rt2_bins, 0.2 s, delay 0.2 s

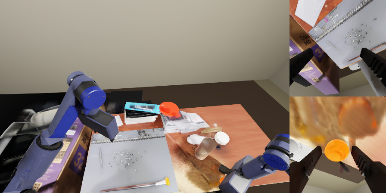R 480 -350 18, -1 0 -100, 62 -78 0, 52. L 610 171 166, 0 0 -100, -45 -89 0, 82. Base. Camera 363 -3 654, 70 1 -72, 2 -100 1

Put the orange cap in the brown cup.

0 128 128 128 128 128 128 155 128 128 128 128 128 128 0 128 128 128
